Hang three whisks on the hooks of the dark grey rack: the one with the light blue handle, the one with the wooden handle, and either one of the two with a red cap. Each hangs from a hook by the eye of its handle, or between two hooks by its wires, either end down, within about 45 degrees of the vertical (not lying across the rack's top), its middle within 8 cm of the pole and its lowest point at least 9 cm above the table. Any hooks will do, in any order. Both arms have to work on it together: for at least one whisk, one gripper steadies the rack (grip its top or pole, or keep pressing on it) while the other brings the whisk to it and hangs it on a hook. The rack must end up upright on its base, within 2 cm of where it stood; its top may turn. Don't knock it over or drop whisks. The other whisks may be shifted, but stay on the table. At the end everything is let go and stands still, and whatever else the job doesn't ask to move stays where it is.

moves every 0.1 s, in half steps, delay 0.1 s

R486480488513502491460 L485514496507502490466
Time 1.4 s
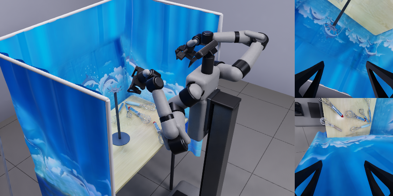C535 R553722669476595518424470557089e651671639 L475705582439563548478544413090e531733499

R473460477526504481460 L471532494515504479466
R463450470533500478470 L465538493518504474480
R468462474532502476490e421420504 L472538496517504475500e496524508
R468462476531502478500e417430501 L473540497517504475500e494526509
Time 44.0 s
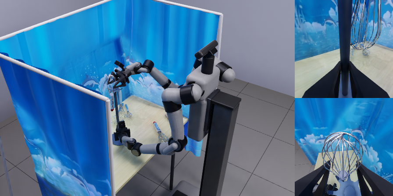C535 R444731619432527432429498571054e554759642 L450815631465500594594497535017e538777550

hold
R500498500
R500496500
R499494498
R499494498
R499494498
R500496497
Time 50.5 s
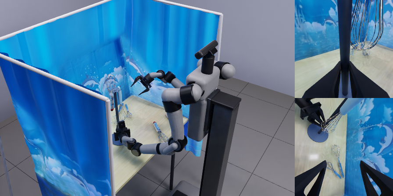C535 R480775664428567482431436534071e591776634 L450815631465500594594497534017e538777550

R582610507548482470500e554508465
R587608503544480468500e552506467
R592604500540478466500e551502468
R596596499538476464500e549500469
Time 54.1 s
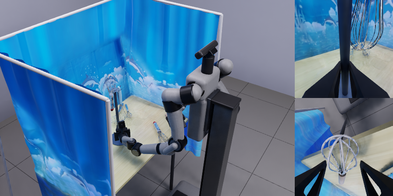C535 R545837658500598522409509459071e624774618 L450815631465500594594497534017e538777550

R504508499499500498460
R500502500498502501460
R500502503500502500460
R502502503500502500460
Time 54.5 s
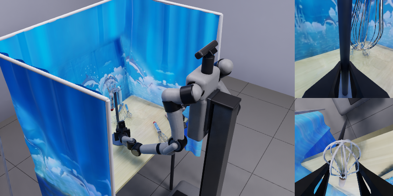C535 R546838657500598521410509458051e626773619 L450815631465500594594497534017e538777550

R502502503500502500460
R490480500
R482460499
R459448495
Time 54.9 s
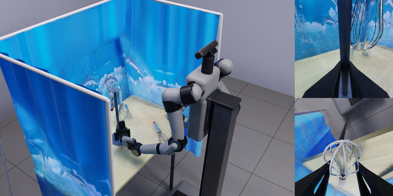C535 R546835657502598521409510459051e624774619 L450815631465500594594497534017e538777550

R441450491
R460470492e479506518
R486488501e496500518
hold
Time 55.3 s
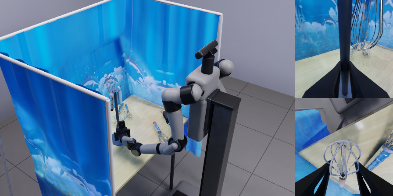C535 R538829656500598521409509459051e620775620 L450815631465500594594497534017e538777550

hold
R501500494
R499500496
hold
hold
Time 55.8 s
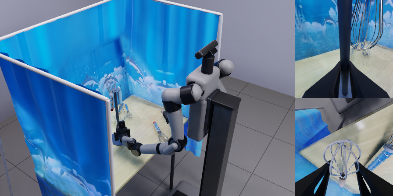C535 R538829656500598521409509458051e620775621 L450815631465500594594497534017e538777550

hold
R497498500498502501490e497500500
R484494502496506505490e492502503
R468488506493514510490e483504507
R447478512490520517490e473508510
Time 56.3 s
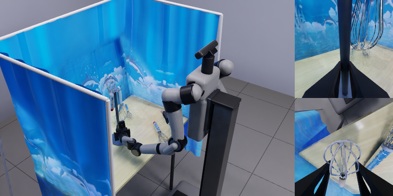C535 R536828656499598519408507461051e619775622 L450815631465500594594497534017e538777550

R430468516487524522490e464510512
R416458517483528527490e457510516
R402448522479534533490e451510518
R393436524476536535490e444508521
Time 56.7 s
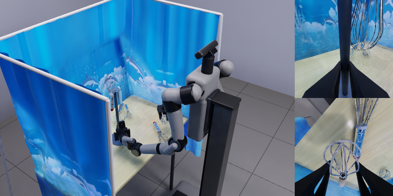C535 R520821659484598508402486484051e611777625 L450815631465500594594497534017e538777550

R388426527472536536490e438506523
R384414528468538538490e435504526
R382404529464540539490e430500526
R383394526461538538490e427496526
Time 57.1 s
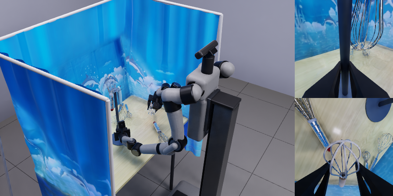C535 R499805664461592492409463518051e599777630 L450815631465500594594497534017e538777550

R386386524458536538490e424492528
R391380520456532538490e424488528
R397376516453530534490e423482527
R405376513452528530490e422478525
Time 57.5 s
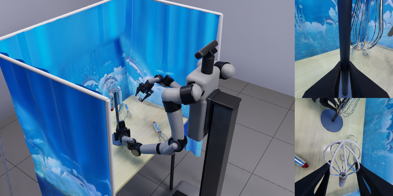C535 R477783667437574477428455553051e585775635 L450815631465500594594497534017e538777550

R411374503451522528490e423474524
R420376496451518524490e425470523
R429380490453514520490e428466520
R434386481455508516490e433464517
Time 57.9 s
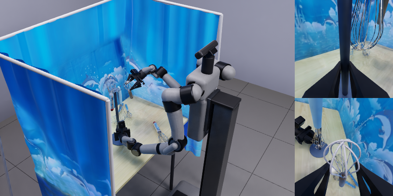C535 R462759666423552463443470576051e571770639 L450815631465500594594497534017e538777550

R442392475457506512490e437464516
R453400473460504510490e445464513
R460410470466500508490e452466508
R468424469471498504490e458468506
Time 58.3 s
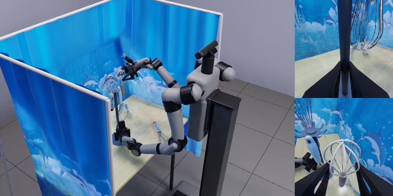C535 R453740661420535451445492583051e560764642 L450815631465500594594497534017e538777550

R474434472475498503490e464472504
R479444475480498503490e471476504
R486460481486498501490e480482503
R490476490493500500490e488490501
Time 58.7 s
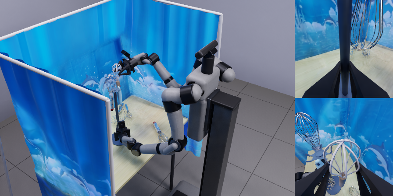C535 R449730655421527445444504582051e554759643 L450815631465500594594497534017e538777550

R495488496e494496499
R496494501
R497496502
R497496502
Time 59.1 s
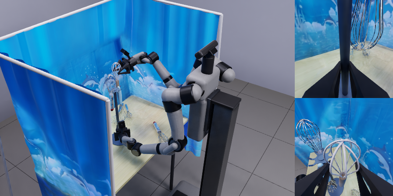C535 R449729654421526444443505582051e553758643 L450815631465500594594497534017e538777550

R497496502
R497496502
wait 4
R483504477501500502490
R470510455
R470508442500496503490
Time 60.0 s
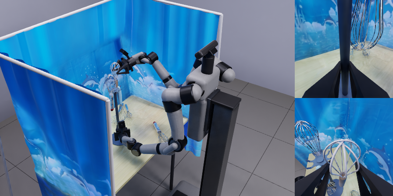C535 R445729650421526444444505582051e552758642 L450815631465500594594497534017e538777550

R476510458
R489508468
R500504463
R507504472
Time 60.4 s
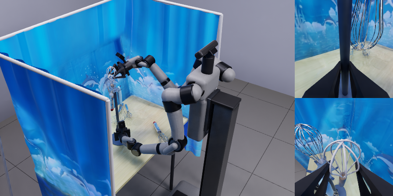C535 R442730641421525443443504582051e551758638 L450815631465500594594497534017e538777550

R509502476
R510506483
R508510487
R505518494
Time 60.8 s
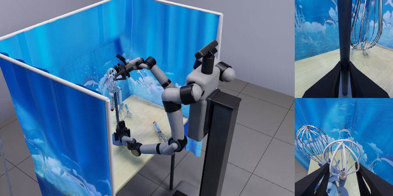C535 R443730637421524444443504582051e552760636 L450815631465500594594497535017e538777550

R503522498
R503522500
R502514499
R502512499
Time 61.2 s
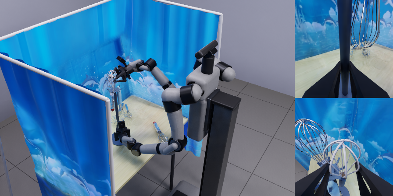C535 R444733637421524444443505582051e554761635 L450815631465500594594497534017e538777550

R502516499
R502520499
R502522499
R503516498
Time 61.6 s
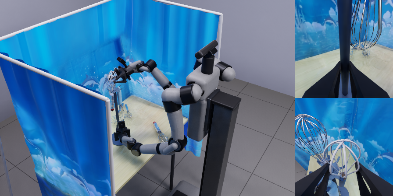C535 R444735637421524444444504582051e554762635 L450815631465500594594497534017e538777550

R503508498
R503508498
R503508498
R503508498
R503508498
R502508496
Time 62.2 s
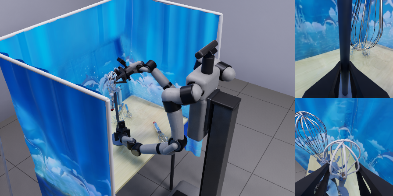C535 R444735637420524444444504582051e555762634 L450815631465500594594497534017e538777550

R500508497
R500508497
R500508497
R500506497
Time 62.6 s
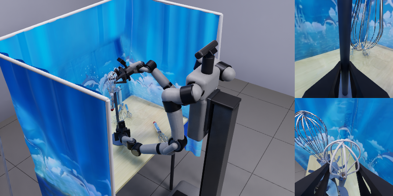C535 R444735637420524445443503582051e555762634 L450815631465500594594497534017e538777550

R500504497
R502504499
R500500500
R500494503
R500494503500500500522
R498496501500500500522
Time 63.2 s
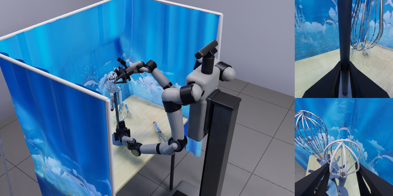C535 R444735637420524445444503582052e555762634 L450815631465500594594497534017e538777550

R498496501500500500519
R498492501
R498492501
R498492501
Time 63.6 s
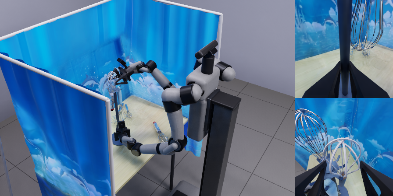C535 R444736637421525445444503582071e555762635 L450815631465500594594497534017e538777550

R498492501
R514496512 L500500500500500500534
R529496523 L500500500500500500534
R547492540 L505498489500500500522
R558494545 L508498477
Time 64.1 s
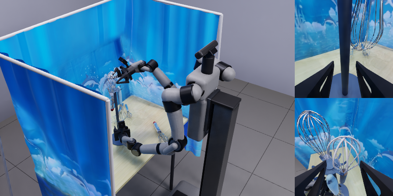C535 R449734641421525444443503582071e557763636 L450814631466500594594498534050e538777549

R544498532 L508502477
R538494529 L513508461
R539488526 L517500453
R534488530 L516504454
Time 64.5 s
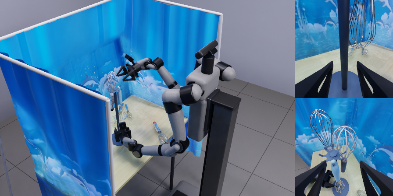C535 R457733647421525444443504582071e562766639 L452813624465499594594498535050e541777546

R522492516e518502524 L516506464
R515492511e516500525 L514502472
R512492516 L509500471
R509486513 L508502477
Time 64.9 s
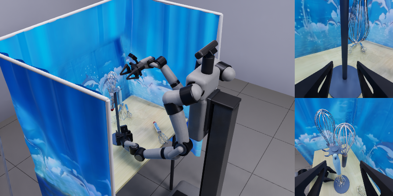C535 R461733649422525443443505582071e564766642 L454814618465500594594497535050e545776541

R508488511 L507500480
R506490508 L505498486
R505488506e509496518 L505498486
R505486506e509496523 L504498485
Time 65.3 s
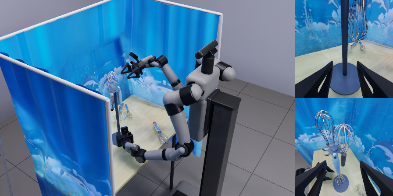C535 R462732649422525443442505581071e565766644 L456814616465500594594497535050e546776539

R507486512 L504500482
R504486509 L505500486
R503488508 L504498492
R502492506 L501498494
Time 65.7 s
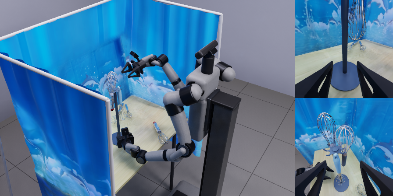C535 R463731650421525443443505582071e566765646 L456814614465500594594497535050e547776538

R502494506 L499498496
R501494504
R501494504
R501494504
R501496504
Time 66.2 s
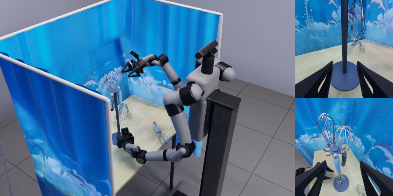C535 R463730650421525444443504582071e566765646 L456814614465500594594497535050e547776538

hold
hold
hold
hold
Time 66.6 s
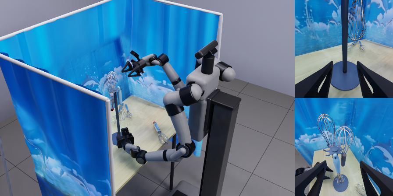C535 R463730651421525444443504582071e566765646 L456814613465500594594497535050e547776538

hold
hold
hold
hold
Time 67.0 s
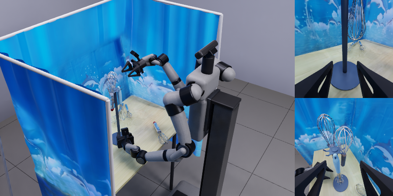C535 R463730651421525444443504582071e566765646 L456814613465500594594497535050e547776538

hold
hold
hold
hold
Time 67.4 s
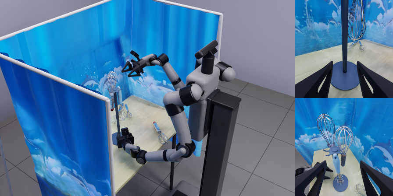C535 R463730651421525444443504582071e566765646 L456814613465500594594497535050e547776538

done
